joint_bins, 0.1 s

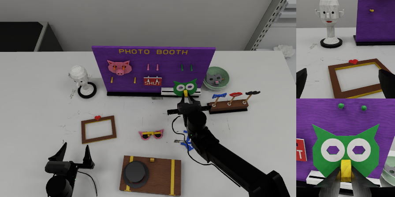R joints 30 92 49 31 24 -1, 443 -146 160, 99 6 -15, 7 -99 9, 14. L joints -1 1 0 -3 1 0, 241 299 99, 99 -4 -11, -4 -100 2, 88. Camera 5 0 908, 49 1 -87, 1 -100 -1

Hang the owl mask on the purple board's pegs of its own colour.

128 140 131 154 131 123 0 128 128 128 128 128 128 255
